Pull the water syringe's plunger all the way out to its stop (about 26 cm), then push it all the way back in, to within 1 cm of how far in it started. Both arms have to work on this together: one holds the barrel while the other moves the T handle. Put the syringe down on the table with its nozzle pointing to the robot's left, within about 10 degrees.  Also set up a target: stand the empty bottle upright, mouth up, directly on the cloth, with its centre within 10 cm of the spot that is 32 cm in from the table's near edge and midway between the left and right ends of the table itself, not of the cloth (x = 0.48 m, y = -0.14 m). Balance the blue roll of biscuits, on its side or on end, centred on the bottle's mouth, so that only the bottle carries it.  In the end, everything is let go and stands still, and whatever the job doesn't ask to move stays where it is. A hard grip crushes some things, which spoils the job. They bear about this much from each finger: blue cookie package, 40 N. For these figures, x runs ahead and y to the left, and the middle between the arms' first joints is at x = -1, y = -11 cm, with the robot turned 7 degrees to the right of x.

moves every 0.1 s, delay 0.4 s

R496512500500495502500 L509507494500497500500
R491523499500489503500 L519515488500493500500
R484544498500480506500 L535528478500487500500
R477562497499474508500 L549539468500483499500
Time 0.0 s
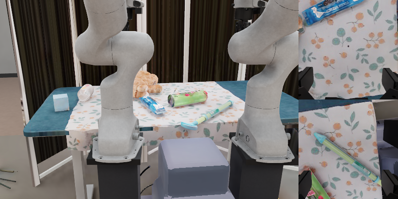C517 R601538555499600499496499400085e596455437 L474537559499600501496501400085e470455439

R471577496497468511500 L559547459501480499500
R468584496496465512500 L562551454502478499500
R467587496494464512500 L562552452502477500500
R468588497493464512500 L561551452502476500500
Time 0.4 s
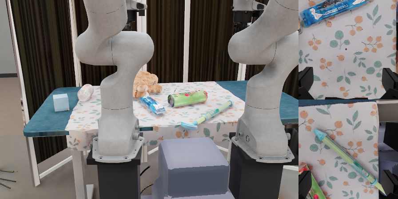C517 R600543555498600500508500400085e597454439 L478541557499600500503500400085e471456438

R470585497492465510500 L559551453502476500500
R472582498492466509500 L558551455502475500500
R477571499493471507500 L557551456502475500500
R482560501494476505500 L558552457501476500500
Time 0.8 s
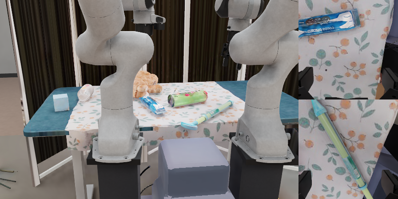C517 R592562554490599497538500407085e602451447 L495553547499600499520499402085e472458434

R490539504496485503500 L559554457500476500500
R495522506497492502500 L561556457498476499500
R499510506499497501500 L561556457497477499500
R500504505 L561556457495477499500e544474565
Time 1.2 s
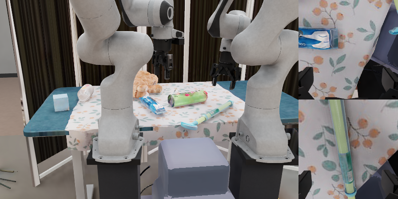C517 R583587551483597485569501428085e602447472 L516569532499600501545501411085e470459432

R499502504 L555548462495480498500e545478564
R499503502 L549540467494483498500
R499503502 L533526480494488498500
R499503501 L520516490494492498500
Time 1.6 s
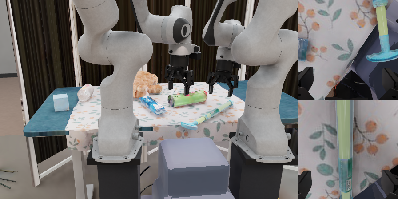C517 R581594552485597480576499435085e598447484 L532583521499600505564505423085e474455439

R500503501 L509508497496495499500
R500503501 L504504499498496499500
R500502501 L502503499499497500500
L502503498
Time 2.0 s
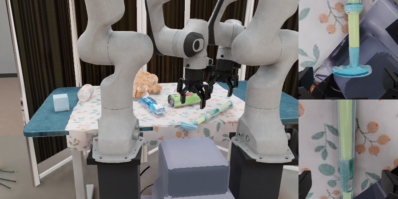C517 R581594553483597481576500435085e598447484 L544593512499600503573503432085e484451452

L501503498
L501503499
L501502499
hold
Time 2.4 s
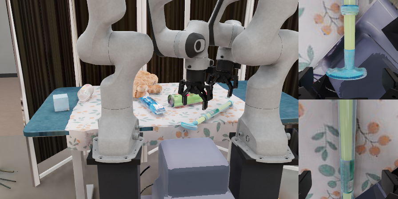C517 R581594553483597480576500435085e598447485 L546594512500600501575501434085e486450456

hold
hold
hold
hold
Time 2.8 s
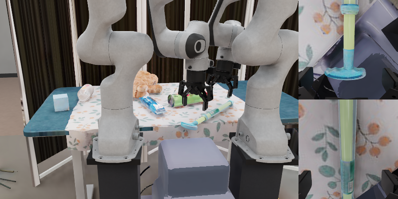C517 R581595553484597480576500435085e598447486 L546594512500600501576501435085e486450456

hold
R499513504500500500480 L504513503500500500473
R499523508500499500480 L508523505500500500473
R500527509500499500482 L509527503499500500475
